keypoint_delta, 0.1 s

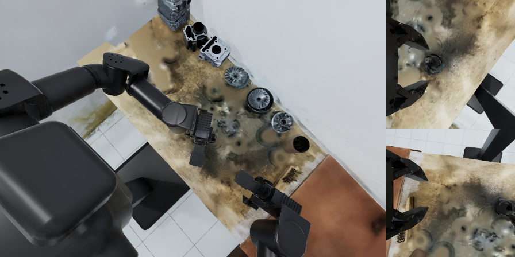R 245 773 -113, -1 100 0, 59 0 81, 70. L 38 817 108, -1 100 -1, -98 0 21, 84. Camera 912, 1 98 18, 100 -1 0

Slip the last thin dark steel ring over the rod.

R500500500497500496503500504 L505464521499502503508500502
